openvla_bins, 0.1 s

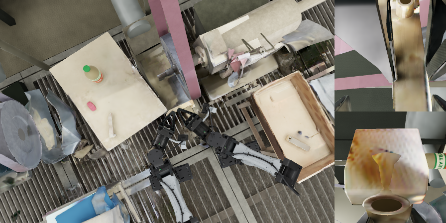R 54 -1 1194, -74 -67 4, 1 4 100, 27. L 21 13 1178, 41 -91 2, -1 2 100, 60. Camera 1487, 0 -7 -100

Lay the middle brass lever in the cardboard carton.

127 129 128 128 128 128 0 123 137 128 127 129 126 155
